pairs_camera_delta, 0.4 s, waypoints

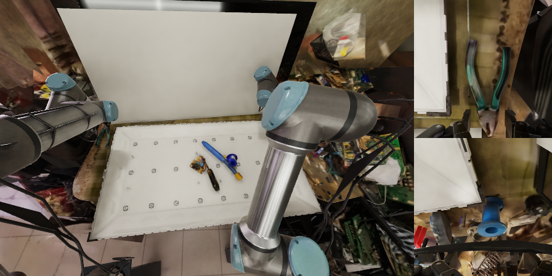R 465 -155 936, 69 48 55, 12 -81 57, 88. L -539 -64 851, -9 42 90, -99 7 -13, 49. Camera 751, 7 -57 -82

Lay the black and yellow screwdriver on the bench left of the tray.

R: position x=+0 y=+0 z=+0 rotation rx=+0.1 ry=+0.0 rz=+0.0 | L: position x=+4 y=-11 z=-30 rotation rx=+0.3 ry=+0.0 rz=+0.0 grip=+1
